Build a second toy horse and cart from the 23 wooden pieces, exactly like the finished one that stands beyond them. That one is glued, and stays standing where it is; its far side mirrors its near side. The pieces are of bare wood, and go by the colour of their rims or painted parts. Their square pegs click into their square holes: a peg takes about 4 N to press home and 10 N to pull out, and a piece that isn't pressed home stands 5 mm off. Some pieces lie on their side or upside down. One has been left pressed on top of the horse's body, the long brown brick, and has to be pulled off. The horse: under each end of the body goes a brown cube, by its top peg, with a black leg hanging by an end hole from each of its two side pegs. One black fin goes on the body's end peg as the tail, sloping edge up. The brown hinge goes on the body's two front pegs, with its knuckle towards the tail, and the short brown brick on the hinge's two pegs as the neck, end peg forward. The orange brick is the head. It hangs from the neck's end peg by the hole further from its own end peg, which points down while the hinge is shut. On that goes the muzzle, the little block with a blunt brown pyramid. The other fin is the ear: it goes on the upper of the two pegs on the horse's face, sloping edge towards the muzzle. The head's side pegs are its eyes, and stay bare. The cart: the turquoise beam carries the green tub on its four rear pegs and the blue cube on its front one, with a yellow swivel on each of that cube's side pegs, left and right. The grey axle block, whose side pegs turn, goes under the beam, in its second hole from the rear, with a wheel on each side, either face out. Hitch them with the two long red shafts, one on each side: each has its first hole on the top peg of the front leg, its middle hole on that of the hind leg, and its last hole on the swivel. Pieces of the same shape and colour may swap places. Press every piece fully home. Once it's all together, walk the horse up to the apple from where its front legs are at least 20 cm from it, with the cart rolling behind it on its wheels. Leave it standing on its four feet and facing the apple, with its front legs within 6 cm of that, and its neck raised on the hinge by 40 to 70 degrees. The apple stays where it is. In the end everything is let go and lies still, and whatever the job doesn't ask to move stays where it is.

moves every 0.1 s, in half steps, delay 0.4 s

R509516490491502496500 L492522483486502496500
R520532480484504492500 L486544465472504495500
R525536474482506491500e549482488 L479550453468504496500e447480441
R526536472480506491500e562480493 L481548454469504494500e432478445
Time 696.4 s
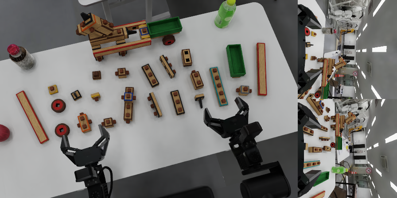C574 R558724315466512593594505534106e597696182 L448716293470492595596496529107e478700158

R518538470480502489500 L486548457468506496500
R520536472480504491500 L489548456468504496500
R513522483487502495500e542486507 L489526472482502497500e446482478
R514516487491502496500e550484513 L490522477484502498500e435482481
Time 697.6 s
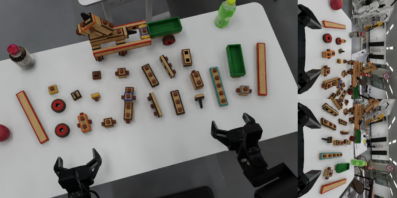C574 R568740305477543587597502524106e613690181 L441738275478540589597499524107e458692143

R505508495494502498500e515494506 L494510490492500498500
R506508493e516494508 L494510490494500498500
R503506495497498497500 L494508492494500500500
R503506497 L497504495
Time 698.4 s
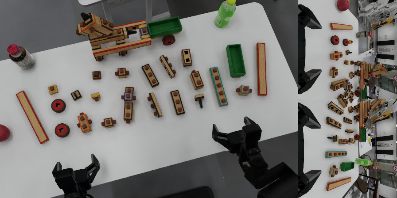C574 R570743302480550584597500523106e617688182 L439744271480550584597500523107e453690142

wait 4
R469500507500488500460 L515500512499502498460
R440498515500474500460 L531502523495504495460
R448498516502478501460 L529498524497504495460
R450498516502478501471 L528496526497502497471
R436502516500472500484 L536500528495502497484
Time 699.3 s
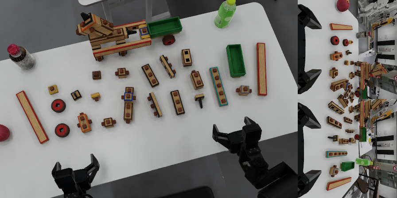C574 R568744302477550583596500526099e618689184 L439744271480551583597500523099e453691143

R452498517501478498493 L532496527499504496492
R450496516501478498500 L528498526499504496500
R436500516500472500500 L534502527495504497500
R450498518502478501500 L529500524497504497500
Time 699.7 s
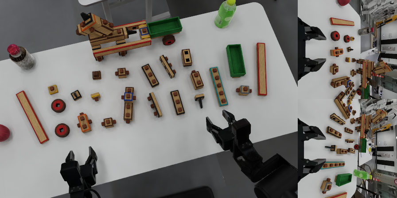C574 R556744305462550578590501544051e619690192 L446745276483555582598498521052e453693147

R452498518502478501500 L531496525497504497500
R436500516500472500500 L537502526495506497500
R450498516501480498500 L531498525497506497500e488508530
R450496518502480499500 L526500525496504499500e488508532
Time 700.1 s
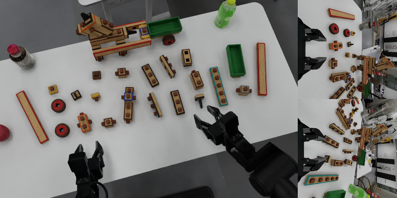C574 R546743308451550571583501556050e620692200 L450745280486557581598497519050e454696152

R438500517500472500500 L532502529496506501500
R450496518502478501500 L531498525499506498500
R451496520502478501500 L529498524496506499500
R436500516500472500500 L535504526494508498500
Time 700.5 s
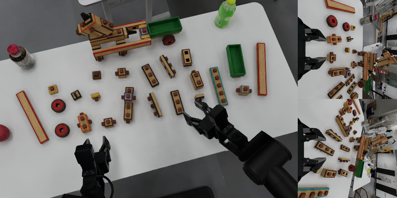C574 R535743310439550561571500571050e618693210 L456745284490561579599496516050e453698158

R450496518502480499500 L531498525498506499500
R447492519502478501500 L529500524496506499500
R436498516500470500500 L534502527494508500500e491506543
R447494519502480501500 L528498526498506501500e487502536
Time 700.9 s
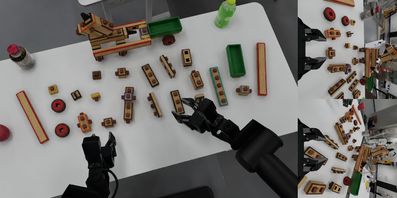C574 R525744313430550550559501581050e615694219 L462746288493563577599496512050e453699163

R447494519502480501500 L526498525498506501500
R436500514500472500500 L535502526496508501500
R448494517502478501500 L529498524498508501500
R448492517502480501500 L527498524497508503500
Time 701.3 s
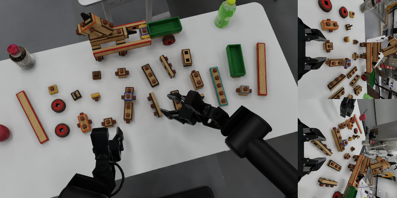C574 R514743316422550538544500590050e609694230 L468746292497566575600496508050e453701170

R447500515500478500500 L527500524497508503500
R447496515502478501500 L529498524498506501500
R470496511502488501500 L517500515e487496526
R475496508502490501500 L515498512498504501500e484496523
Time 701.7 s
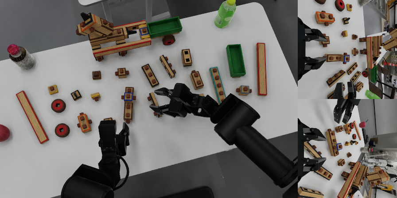C574 R504743318417550524529500596050e602693240 L473747296499568573600497503050e453701177

R474500506500488500500 L511500513499506504500
R471498507500490500500 L515498512
R476498506500492500500 L514500510498502499500
R480498505500492500500 L512500509
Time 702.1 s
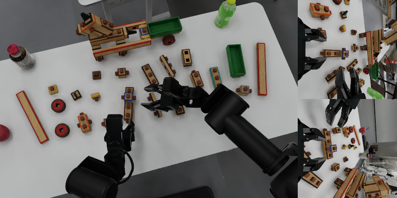C574 R496743321415550514517500599050e594691247 L478747300501569572600498500050e453701182

R483498504500492500500 L510498511499502502500e489496518
R483498504502492501500 L511500507e485494517
R483500504502492501500 L508500508499504502500
R485500502 L509500506
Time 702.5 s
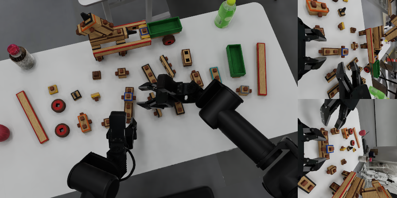C574 R492743322414550509510500599050e589689251 L480747301502570571600499498050e452701185

R489498501e496488515 L505500505
R494500498e503492511 L503500503
hold
hold
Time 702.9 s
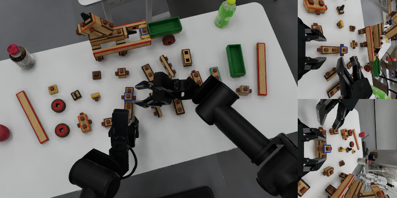C574 R489743323413550505505500600050e585687254 L481747303503571571600500496050e451701188

hold
hold
hold
hold
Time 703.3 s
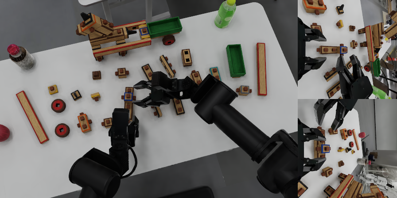C574 R488743322413550504505500600050e585686255 L481747303503571571600500496050e451700188

hold
R485508500 L501518519
R475514500 L502534533
R470512496 L502532533
R475510500 L501524527
R481508501 L500520525
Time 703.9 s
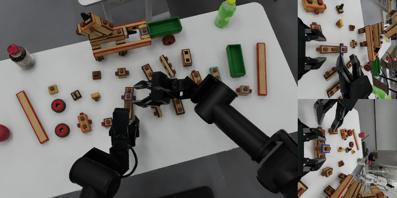C574 R488743323413550504505500600050e584686256 L482748304503571571600500496050e451700189

R484506500 L499518520e490492522
R486504498e486488513 L500514516e487492519
R488504499e490488514 L496510514
R494506500 L499508510
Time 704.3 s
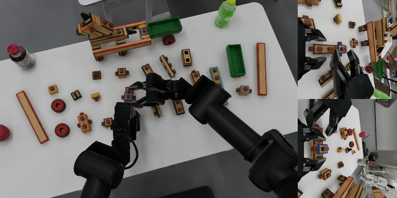C574 R483746323413550504505500600050e579685257 L482754310503571570600500496050e452700194

R493504502 L499508510
R488502499 L499510512
R490502499 L499508512
R492502498500498500460 L500504506500500500460e491494510
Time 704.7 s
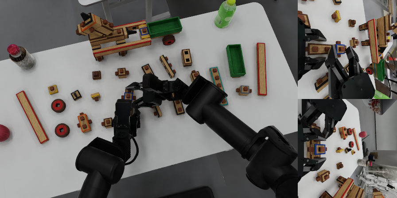C574 R481747323413550504505500600050e577684258 L482757313503571570600500496050e451699198

R496500499500498500460 L499500502500500500460e488496505
R496500499500500500462 L496498501501500502462
R499500498500500500470 L496500501502500501469
R499500498498500499470 L496500499500500500469
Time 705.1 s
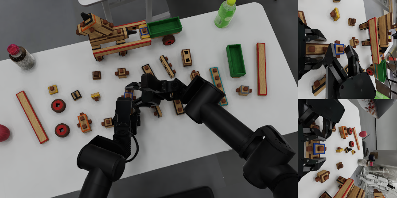C574 R480748323413550504505500600045e574683259 L483758314503571570600500496044e452699200

R499500498498500499470 L498500499500500500469
hold
hold
hold
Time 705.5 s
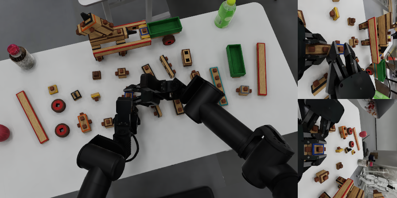C574 R479748323414550504504500600031e574683259 L483758315504571570600499495032e451698200

hold
L497508495496500501490
L497516489489500501490
R500494500 L495520486487500503490
R500488500 L494524484487500503490
R500486500503498505490 L493524486491498502490
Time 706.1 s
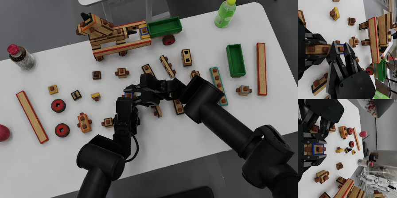C574 R479748323414550504504500600031e574683259 L483758314504571570600500495032e451698201

R498482499504494507490 L491522487493498502490
R496482501502500501490e516492510 L489522487493498502490e484494504
R493480502502506494490e529492509 L489522487493500502490e481492503
R493476502504500499490 L487520488495500503490
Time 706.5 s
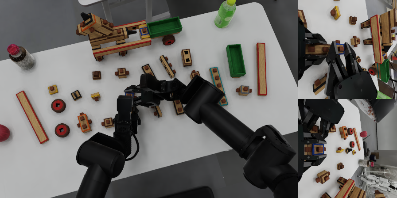C574 R480748322414551504505500600031e575683259 L483759314504574567600500495031e451698202

R491472502504494507490 L485520488
R491474502502496507490 L486516490499498504490
R491476504 L487512495501498502490
R491474504499498504490 L487508495503498503490
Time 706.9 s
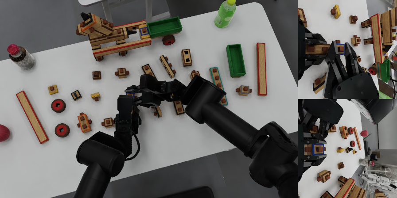C574 R480747322415553506506499600031e579683259 L484759314504574567600499495032e450697203

R491476504 L488504497503500503490
R491478504 L490502499504500501490e484496498
R493482502 L492504498e485496500
R495484503e503490511 L492508498
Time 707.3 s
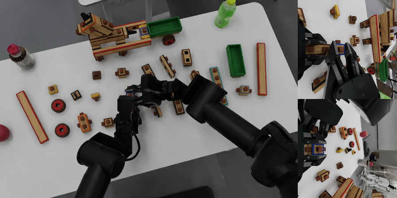C574 R480746322415552505505499600031e579683260 L484758315504573569600499495031e449697202

R495486503e501490511 L493508496
R493486502 L493508496
R494488500 L493510494
R494490500 L491512494
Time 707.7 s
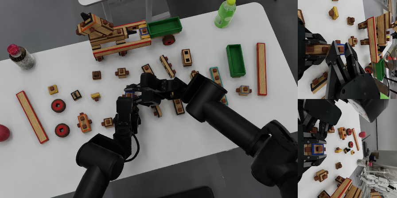C574 R480744322414551504505500600032e580682260 L484757315504570571600499495031e448697202

R494492500 L493512494
R494492500 L493514494
R496494499 L494514492
R496496499 L494516492
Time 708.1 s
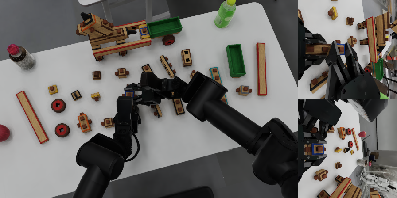C574 R480744323414551504504499600032e580681261 L484757316504570571600499495032e448697202

R494496498 L494516492
R495496497 L494516490
R497496497 L494516490
R497496497 L494516490
R497496497 L494516490
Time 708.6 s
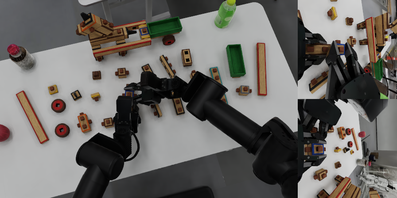C574 R480743323414551504504499600032e580681261 L483756316504570572600499495032e447697202

R497496497 L494516490
R497496497 L494516490
R497496497 L494516490
R497506497 L494516490
R497512497 L492516490
R497518497 L494516490
R500520500 L498512491
R502522501 L500510492
R504522501 L503506495
R507522504 L505502497
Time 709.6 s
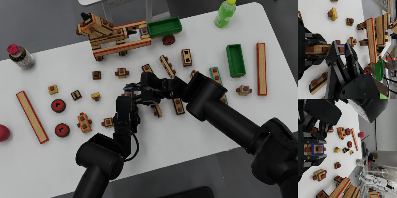C574 R479744323413549504504499600032e578681261 L482757316503570571600500496032e447697202

R509522504 L506500500
R509520504 L508498500
R511518505497504495490 L508498500
R512518503497504495490 L508498500
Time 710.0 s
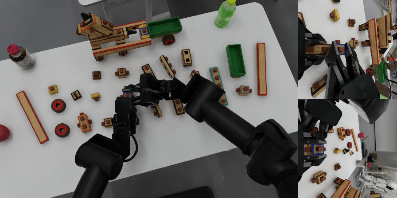C574 R478745322413549503503499600032e576681261 L481758315502571570600500496032e447697202

R512518503 L508498500
R512518503 L508498500
R512516503 L508498500
R512516503 L508498500
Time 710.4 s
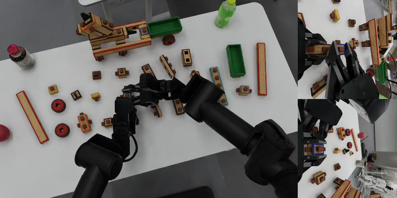C574 R478746322412548503503500600032e575681261 L481759315502571570600500496032e447697202

R512516503 L506498500
R510514503 L506498500
R510514503 L506498500
R510512503 L506498500
R510512503 L506496502
R510512503 L506496502
R509512504 L506496502
R509512504 L506496502
R510512503 L506496502
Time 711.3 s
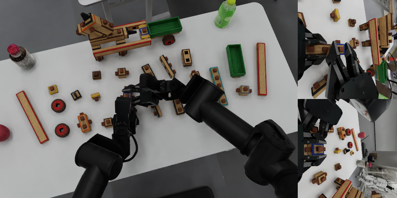C574 R478746322413549503503500600032e575681261 L481759315502571570600500496031e447697202

R510510503 L506496502
R509510504 L506496502
R509510504 L506496502
R507510504 L506496502
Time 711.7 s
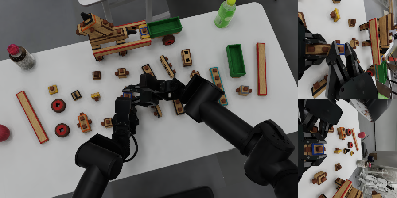C574 R478746322413549503503500600032e574681261 L481759315503571570600500496032e447697202

R507508504 L503496503
R507508504 L503496503
R508508502 L503496503
R508508502 L503496503
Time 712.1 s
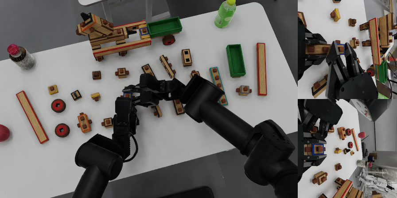C574 R478747322413549503504500600031e575681261 L482759314503571570600500496032e447697202

R507508504 L503496503
R507508504 L503496503
R508508502 L503496503
R508506502 L503494503
R507506504 L503494503
R505506503 L503496503
R505506503 L503496503
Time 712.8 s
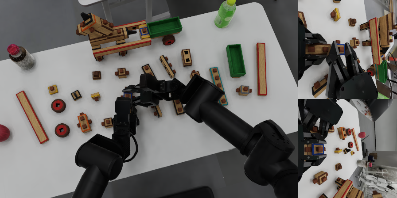C574 R478747322413549503504500600031e574681261 L482759314503572570600500496031e447697202

R506506502 L501496502
R506506502 L501494502
R505504503 L501494502
R505504503 L501494502
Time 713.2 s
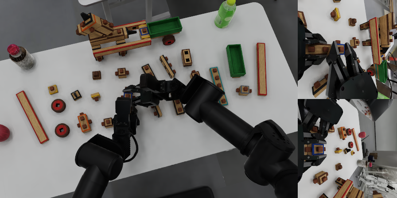C574 R478747322413549503504500600031e575681261 L482759314503572570600500496032e447697202

R505504503 L501494502
R506504502 L501494502
R505504503 L501494502
R503506503 L501496502
R503506503 L501496502
R505504503 L501496504
R505504503 L501502498496500501490
R506504502 L498510493491500502490
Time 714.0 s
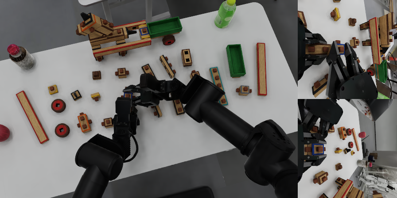C574 R478747322413549503504500600031e575681261 L482759314503572570600500496032e447697202

R503498503 L496514491487500501490
R503490503 L495520488487500501490
R502486501503496505490 L493518488491498502490
R500482500504492509490 L490516489493498502490
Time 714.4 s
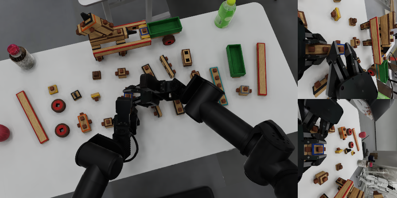C574 R479748322413550503504501600031e575681261 L482759314503573569600500495032e447697202

R495482503502502499490 L486518490495498503490
R491478504501512488490 L484516492
R491472502505504497490 L484516490495498503490e487494503
R492470500505492512490e508490510 L484516490495498505490e486494505
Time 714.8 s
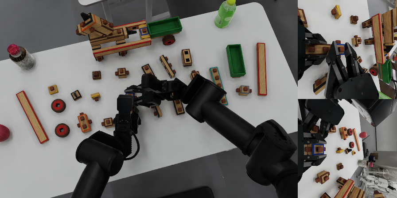C574 R480748322413549503503500600031e576682261 L484759314504575565600499495032e448696204

R491474502501494511490e501488513 L483514494500500506490
R491474504 L484508498505498503490
R489474501 L485504500506498502490
R491478502 L488502499506498502490
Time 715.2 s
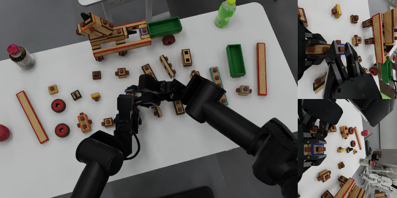C574 R480747322415552505506499600031e580681261 L484759314504576565600499495032e447696204

R492478500497498505490 L487500501508498502490
R492482500 L489502501
R492484500 L490504499
R492486498 L488506497
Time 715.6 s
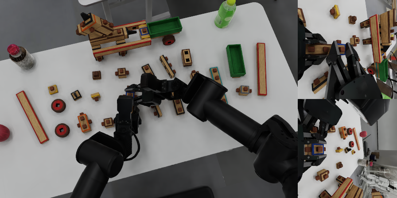C574 R480745323415552505505499600031e580680262 L484758315504573569600499495032e447696204

R492486498 L488506499
R490486497 L488506499
R490486497 L488506497
R492488498 L488506497
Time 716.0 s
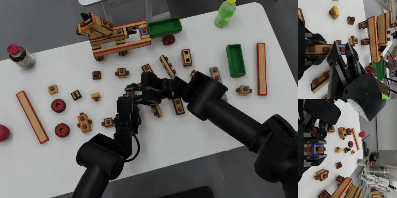C574 R480744323414551504505500600031e580680262 L484758315504570571600499495032e446696203

R492488498 L488506497
R492490498 L490506497
R492492498 L490508497
R494492498 L490508497
R494494498 L489508495
R495494497 L489510495
R495496497 L491510496
R495496497 L491510496
R495496497 L491510496
R495496497 L491510496
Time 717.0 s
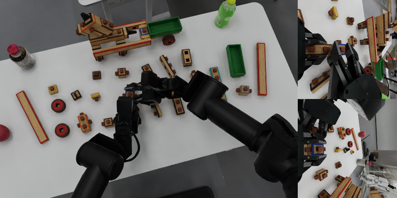C574 R480743323414551504505500600031e580680262 L484757316504570571600499495032e446696203

R495496497 L491512496
R495496497 L491512496
R495496497 L491510496
R495498497 L491510496
R495498497 L491512496
R495496497 L491512496
R495506497 L491510496
R495512497 L491510496
R497516497 L491510496
R499520498 L495508497
R501522498 L497506497
R504524499
R506524500
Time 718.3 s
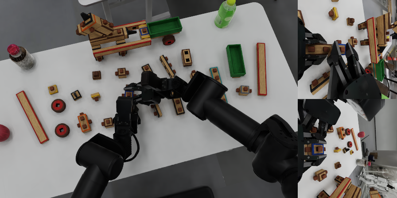C574 R479744323413549503504501600031e579680262 L483758315503570571600500496032e446696203

R508526500 L504498499
R508524502502502494490 L504496499
R510522503500502494490 L506496502
R514520504500502494490 L508494502
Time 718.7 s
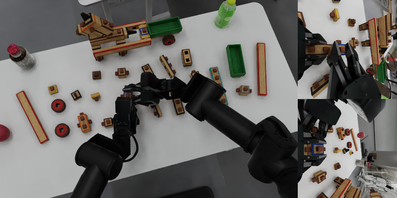C574 R478745323412548503503500600032e576680262 L482759315502571570600500496032e446696203

R514520504500504494490 L510494503
R514520504502504494490 L510494503
R514520504 L510494503
R514520504 L510494503
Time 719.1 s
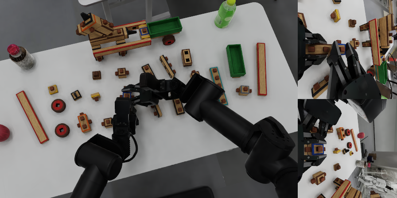C574 R478745322412548502503500600031e575680262 L481759315502571570600501497032e446696202

R514520504 L510494503
R514520504 L510494503
R514520504 L510494503
R514520504 L510494503
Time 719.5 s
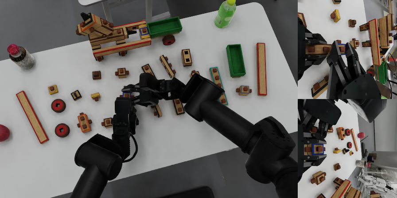C574 R478745322412548503503500600031e575680262 L481759315502571570600501497032e446696202

R514520504 L510494503
R514520504 L510496503
R508510502501502498519 L506498502501500498519
R502500501500500500519 L502500501500500500519
R518504501499500498516 L502494499500500500516
R548524504499504489505 L496488499502500501505
R557526504499506489500 L491474485
R548520500500504492500 L484468475
R539518500500502494500 L482468475
R532526504498504493500 L485482488
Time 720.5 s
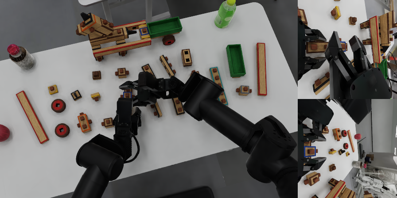C574 R477741322411546502502500600049e577680262 L484758314504571570600499495049e445696201

R530528504498504491500 L486486492
R531526502498504491500 L484482490
R532526502498504491500 L484482490501496504500
R531528502498504491500 L486486492
